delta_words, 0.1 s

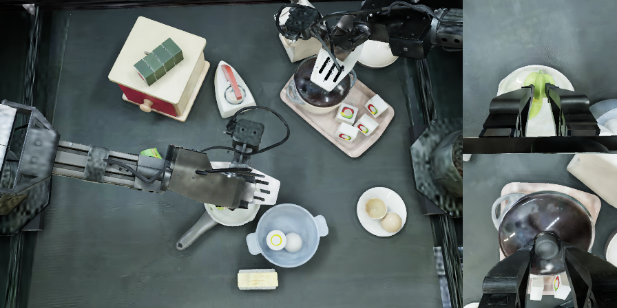R 192 738 352, -9 99 6, 54 0 84, 25. L 16 778 137, 8 97 25, 97 -2 -24, 13. Camera 819, 1 97 25, 100 -1 0

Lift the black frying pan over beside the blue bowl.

R right 0 close 7 L left 2 down 4 near 1 tipleft 1 open 13
